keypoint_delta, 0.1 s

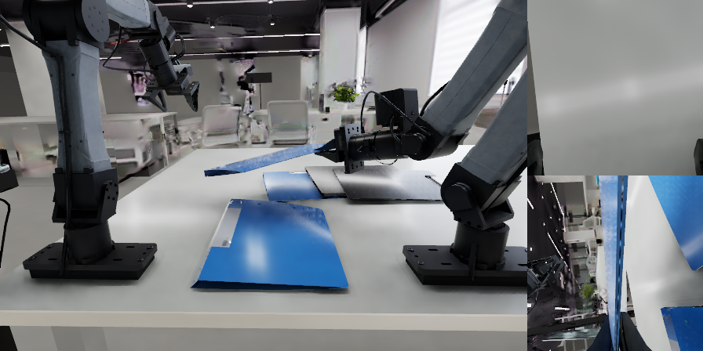R 130 135 663, -70 19 69, 12 98 -15, 4. L -246 35 859, 12 83 54, 97 1 -24, 97. Camera 284, -1 28 96, 100 2 0

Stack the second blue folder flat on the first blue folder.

R508504494459511441461502443 L499500492508499495500500503
